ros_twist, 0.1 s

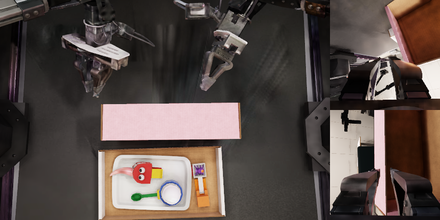R 108 -80 179, -81 51 -31, 35 -1 -94, 15. L 104 170 142, -77 18 -61, -42 -86 28, 13. Camera -10 5 717, 12 0 -99, 0 -100 0

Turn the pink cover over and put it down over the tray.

right_twist: {linear: {x: -0.006, y: -0.037, z: 0.031}, angular: {x: -0.11, y: -0.57, z: 0.04}}
right_gripper: {position: 0.011}
left_twist: {linear: {x: -0.012, y: 0.021, z: 0.016}, angular: {x: -0.34, y: -0.37, z: -0.38}}
left_gripper: {position: 0.009}
